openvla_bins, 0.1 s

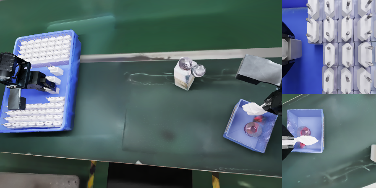R 341 30 469, 19 27 94, 44 -88 16, 9. L -400 -26 783, 19 28 94, -98 6 18, 36. Camera 715, -19 -28 -94

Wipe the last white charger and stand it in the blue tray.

134 131 138 128 128 128 0 127 128 128 128 128 128 139
